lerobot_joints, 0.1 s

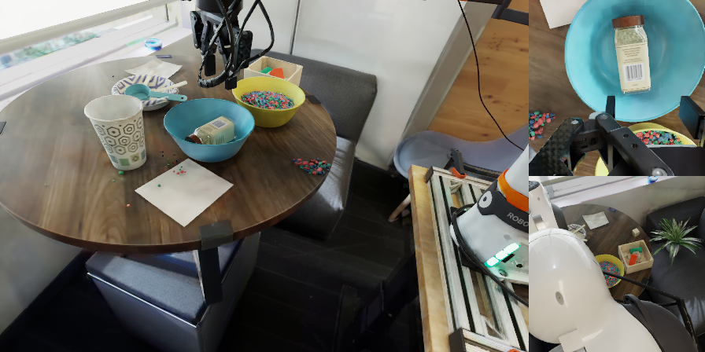R joints 9 10 -3 -107 -1 118 124, 602 61 145, 0 0 -100, 88 -47 0, 64. Camera 372 517 365, 19 -72 -67, -93 -34 10
{"j1.pos": 9.5, "j2.pos": 10.5, "j3.pos": -3.5, "j4.pos": -107.4, "j5.pos": -0.9, "j6.pos": 118.0, "j7.pos": 124.0, "grip.pos": 71}

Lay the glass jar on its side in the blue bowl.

{"j1.pos": 9.6, "j2.pos": 10.2, "j3.pos": -3.7, "j4.pos": -107.6, "j5.pos": -1.2, "j6.pos": 118.1, "j7.pos": 124.0, "grip.pos": 72}
